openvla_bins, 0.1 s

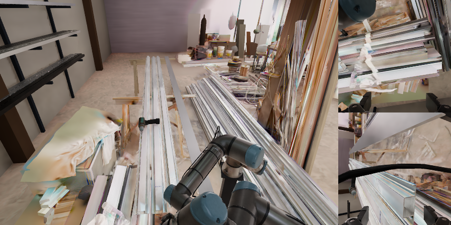R 44 486 985, -17 -6 98, 9 99 7, 88. L -53 433 591, -49 69 53, -21 49 -84, 88. Camera 1855, 0 -87 -49

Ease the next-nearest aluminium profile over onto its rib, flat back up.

127 129 131 136 128 129 255 128 128 128 128 128 128 255
